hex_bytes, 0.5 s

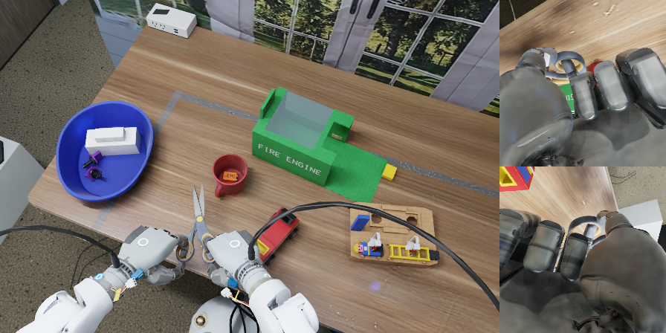R -89 933 243, -26 97 5, 8 7 -99, 6, tips -50 -154 229, -49 -166 229, -23 -142 136, -2 -144 133, 17 -151 126. L -146 936 248, 24 97 5, 6 -7 100, 7, tips -73 154 215, -73 170 216, -45 148 126, -24 150 123, -4 157 116. Camera 1034, 0 89 46, 100 0 0

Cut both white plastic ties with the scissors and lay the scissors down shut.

AD79D96D483E8148FBFFF8008008008008008008008008008008008008008008004E66ED85D8667F1988FFF800800800800800800800800800800800800800800800
